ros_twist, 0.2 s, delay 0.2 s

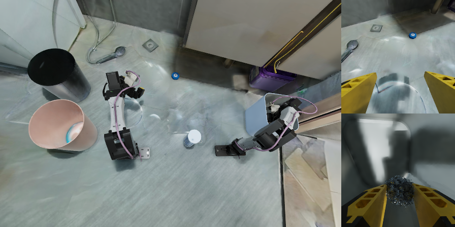R 156 -563 111, -3 -27 -96, -16 -95 27, 46. L 369 293 197, 63 -44 -64, -58 -81 -1, 93. Camera -119 185 1045, 34 -10 -93, -4 -99 10

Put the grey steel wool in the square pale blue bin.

right_twist: {linear: {x: -0.008, y: -0.001, z: -0.058}, angular: {x: 0.00, y: 0.08, z: 0.02}}
right_gripper: {position: 0.025}
left_twist: {linear: {x: 0.000, y: 0.000, z: 0.000}, angular: {x: 0.00, y: 0.00, z: 0.00}}
left_gripper: {position: 0.094}
